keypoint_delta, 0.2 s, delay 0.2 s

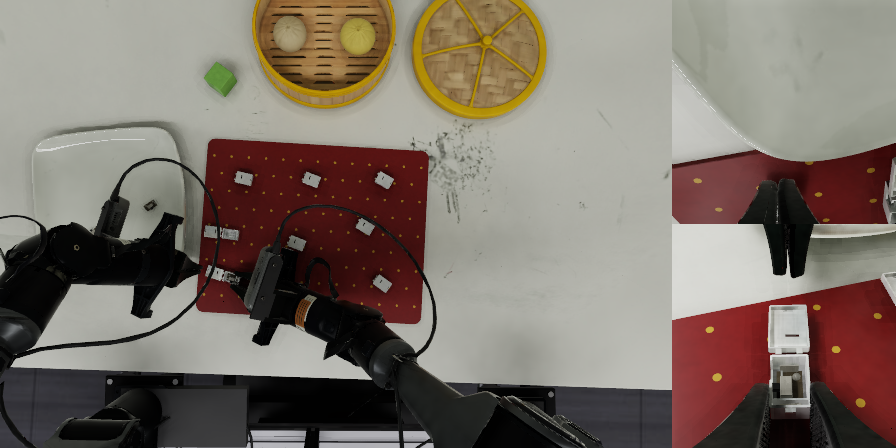R -144 681 -57, -82 51 26, 30 0 95, 15. L -216 659 -33, 36 93 -10, 30 -1 95, 0. Camera 696, 1 100 5, 100 -1 0

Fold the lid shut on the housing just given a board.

R500496500503500508497500492 L495512504516493492516493492
